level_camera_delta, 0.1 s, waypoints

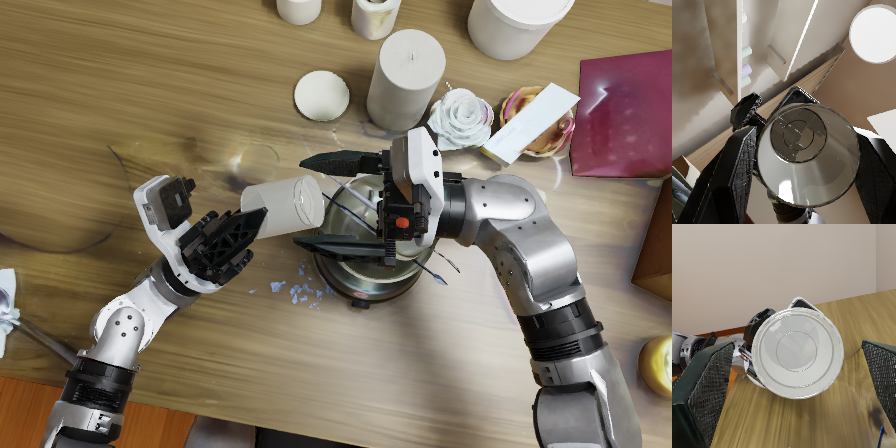R 6 492 138, -100 1 6, 6 26 96, 72. L -32 505 141, 67 -63 39, -32 -72 -61, 49. Camera 705, 6 97 23, 100 -6 0

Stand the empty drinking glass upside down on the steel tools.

R492502499500500501499 L500500499500500499457
